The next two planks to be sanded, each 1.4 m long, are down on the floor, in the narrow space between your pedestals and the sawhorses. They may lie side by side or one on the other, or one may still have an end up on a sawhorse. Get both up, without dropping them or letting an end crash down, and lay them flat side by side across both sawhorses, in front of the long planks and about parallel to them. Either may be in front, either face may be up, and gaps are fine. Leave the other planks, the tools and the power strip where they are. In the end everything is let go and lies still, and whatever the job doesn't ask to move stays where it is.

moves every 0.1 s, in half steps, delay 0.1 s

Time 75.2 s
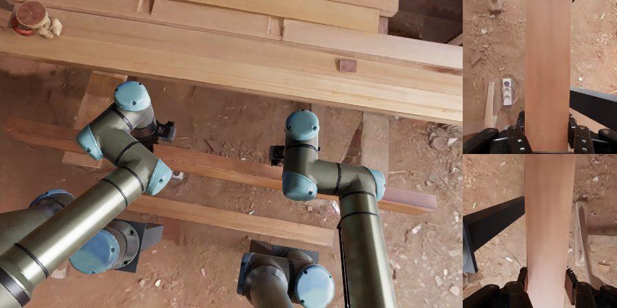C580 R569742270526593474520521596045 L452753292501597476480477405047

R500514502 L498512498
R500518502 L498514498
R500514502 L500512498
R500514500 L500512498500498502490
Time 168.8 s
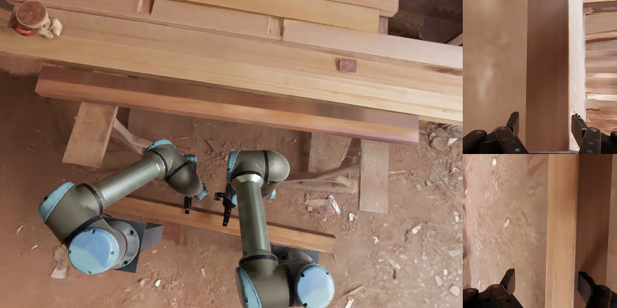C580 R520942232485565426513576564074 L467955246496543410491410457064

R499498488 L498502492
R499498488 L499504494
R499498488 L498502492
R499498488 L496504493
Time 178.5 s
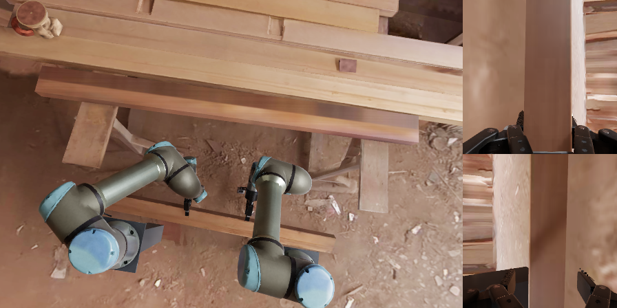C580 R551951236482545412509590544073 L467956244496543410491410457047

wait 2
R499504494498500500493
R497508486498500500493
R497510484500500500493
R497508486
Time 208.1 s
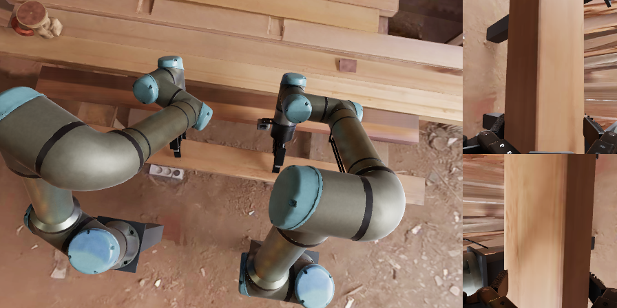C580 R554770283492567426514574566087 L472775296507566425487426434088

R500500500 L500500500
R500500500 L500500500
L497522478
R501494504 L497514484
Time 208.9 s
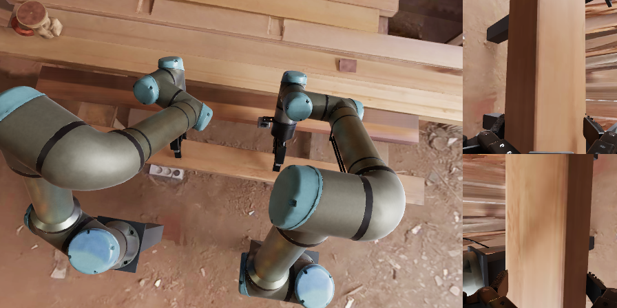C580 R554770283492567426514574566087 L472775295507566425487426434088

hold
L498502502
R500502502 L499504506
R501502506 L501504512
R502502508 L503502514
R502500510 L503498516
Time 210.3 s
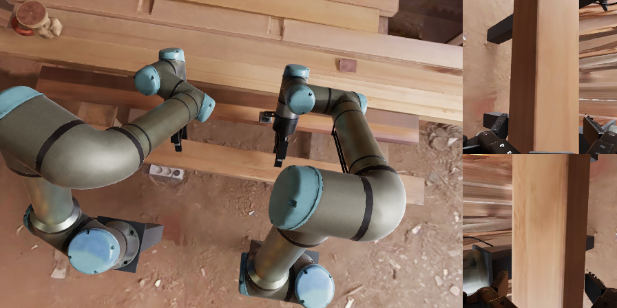C580 R555765287492566426514575565087 L473770300506565424487425435088

R500466502 L501464506
R500470502 L501468504
R500468502 L501468504
R500468502 L501468504
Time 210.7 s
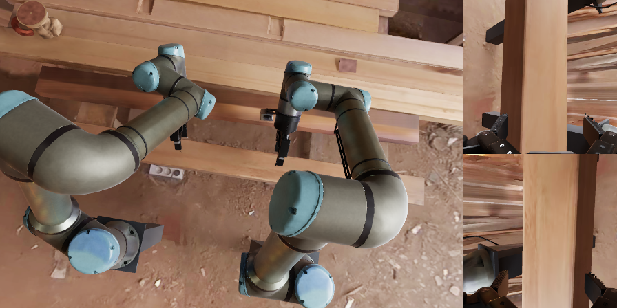C580 R555759287492566426514575565087 L473764300506565424487425435088

R500466502 L499466504
R500466502504500499500 L499464504504500501500
R500468502 L499468504
R500468500508500500500 L501468504509504502500
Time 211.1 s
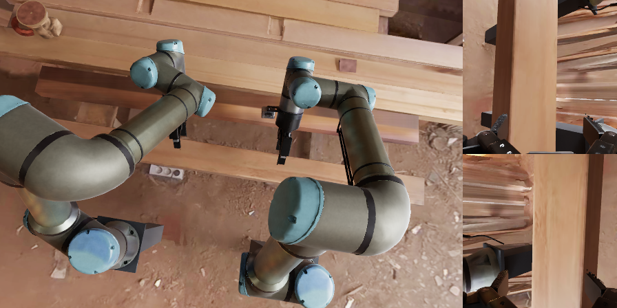C580 R555753287492568427514573566087 L473759301506566425487426434088

R500470500511502502500 L500468502511506504500
R500468498515502501500 L500464502516508507500
R498470500515502501500 L500468500516506507500
R498470498512500499500 L498470500513506505500
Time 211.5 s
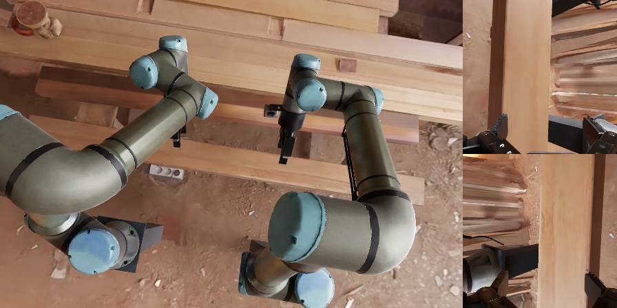C580 R555748287491573432514569571087 L473753301500572430487431429088

R500468500510500500500 L498468500511506504500
R500468498510500500500 L498466502511506504500
R500466498511502502500 L500464502511506506500
R498468498511502502500 L500466502511504506500
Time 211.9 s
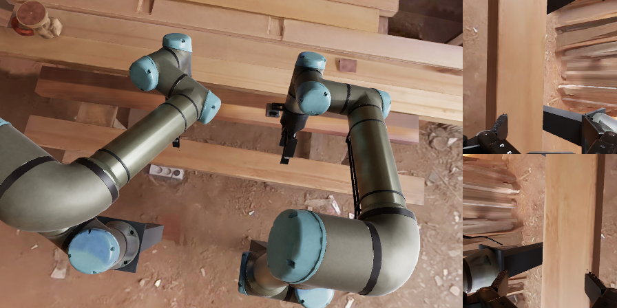C580 R555742287491577437514564576087 L472747301495576436486436425088

R500468498510502500500 L500466500511504504500
R500468498508500500500 L500466502511504504500
R500468498510500500500 L500466500511506504500
R500472498508500500500 L500470502509504504500
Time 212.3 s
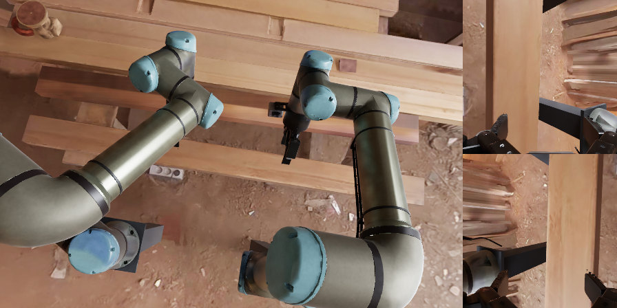C580 R555736287490580441514559579087 L472742300491580441486440421088

R500482498506502501500 L500480502506502501500
R500494500 L500492502
hold
hold
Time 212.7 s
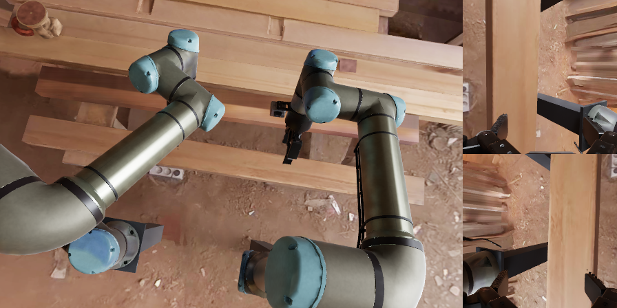C580 R555734287490582444515557581087 L472740300490581443486442420088

hold
hold
hold
hold
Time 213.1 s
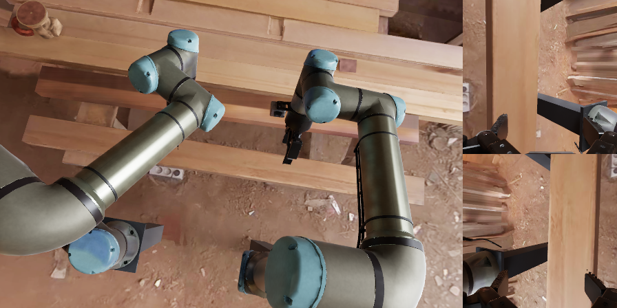C580 R555734287490582444515557581087 L472739300490582443486442420088

hold
hold
hold
hold
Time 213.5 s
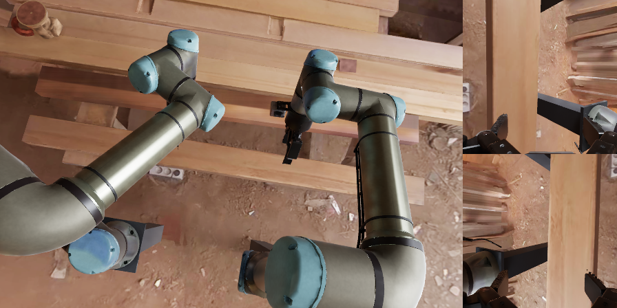C580 R555734287490582444515557581087 L472739300490582443486442420088

hold
hold
hold
hold
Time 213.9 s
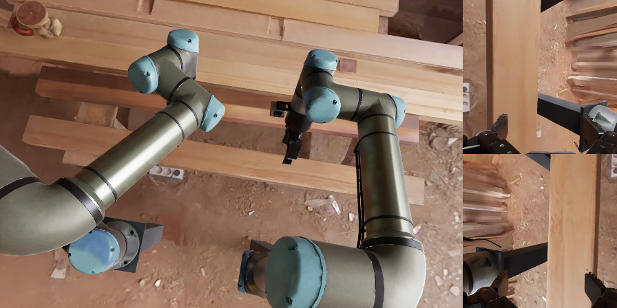C580 R555734287490582444515557581087 L472739300490582443486442420088

done
